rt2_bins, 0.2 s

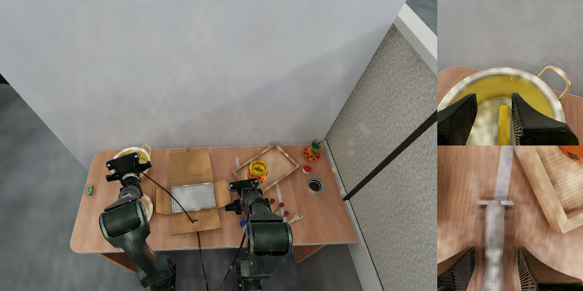R 241 -152 14, 20 3 -98, 16 -99 0, 40. L 406 313 114, 83 33 -46, 37 -93 0, 34. Camera -122 -37 1001, 56 -2 -83, -3 -100 0

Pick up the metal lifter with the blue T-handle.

0 128 128 128 128 128 128 153 127 128 132 128 128 128 164
